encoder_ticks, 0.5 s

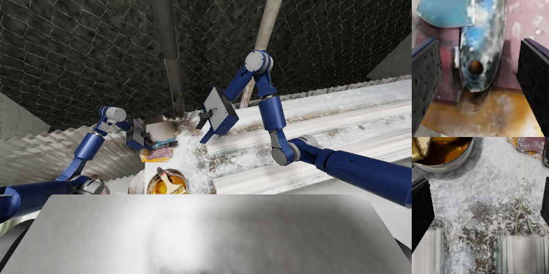R joints -41 106 74 -80 37 120 -60, 443 19 291, -12 48 -87, 97 25 0, 66. L joints -114 -78 110 -87 -32 96 51, 544 337 41, 7 -26 -96, -96 -28 0, 45. Torso joints 646. Base. Camera 118 2 720, 58 0 -81, 0 -100 0
1576,3255,2888,1133,2469,3415,1370,66,754,1159,3303,1059,1688,3140,2631,45,646,0,0,2048

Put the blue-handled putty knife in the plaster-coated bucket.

1576,3255,2888,1133,2469,3415,1370,66,745,1163,3315,1095,1673,3120,2687,46,646,0,0,2048
